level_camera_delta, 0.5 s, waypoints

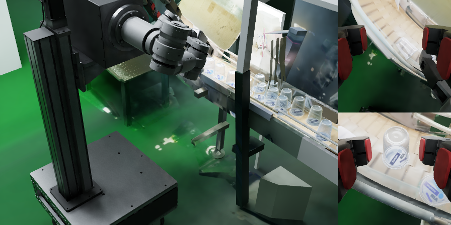R 165 1058 1964, 35 71 60, 86 0 -50, 98. L -8 903 2064, 42 81 40, 85 -19 -50, 106. Base. Head 0 41. Camera 1121, 0 59 80, 100 0 0

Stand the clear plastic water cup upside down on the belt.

R475444456500500500508 L500500500500500500500 E500500
